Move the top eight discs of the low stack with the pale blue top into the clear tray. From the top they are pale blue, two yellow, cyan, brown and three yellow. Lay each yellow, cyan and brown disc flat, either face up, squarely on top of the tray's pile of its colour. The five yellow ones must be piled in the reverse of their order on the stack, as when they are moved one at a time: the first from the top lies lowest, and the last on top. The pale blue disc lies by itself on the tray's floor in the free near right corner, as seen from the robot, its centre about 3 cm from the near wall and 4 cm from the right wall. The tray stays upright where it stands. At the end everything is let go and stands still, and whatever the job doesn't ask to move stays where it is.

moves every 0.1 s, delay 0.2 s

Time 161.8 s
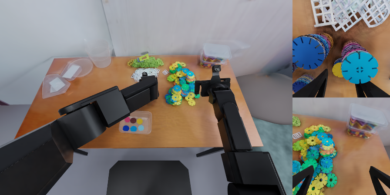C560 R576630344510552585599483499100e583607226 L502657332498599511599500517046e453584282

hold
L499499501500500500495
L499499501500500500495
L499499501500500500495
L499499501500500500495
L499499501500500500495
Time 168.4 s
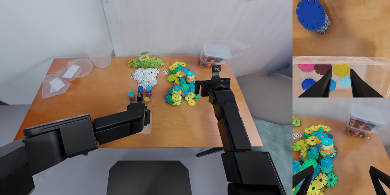C560 R576630344510552585599483499100e583607226 L493659301500599511600501495039e431591268

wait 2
L500493500
L500487500
L500474502
L500463505
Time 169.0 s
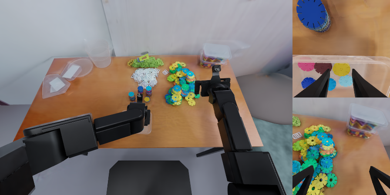C560 R576630344510552585599483499100e583607226 L493658299500600509600501496039e431590269

L505461525504499500508
L506466540504495500508
L508480546503492501505
L512492543502491500500
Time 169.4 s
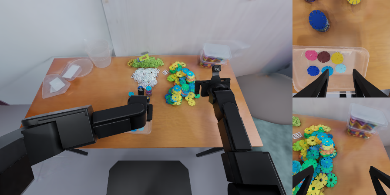C560 R576630344510552585599483499100e583607226 L495645305500599510600500499046e432586275

L509499540501490501500
L500501527501493502500
L501502530501494501500
L503506533501494501500
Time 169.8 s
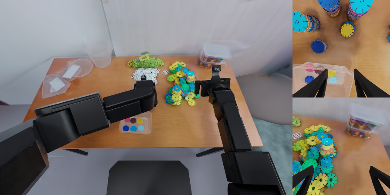C560 R576630344510552585599483499100e583607226 L500644318499599511600500509046e440583281

L505506536501492501500
L502501524500495501500
L496507515500497502500
L495513512
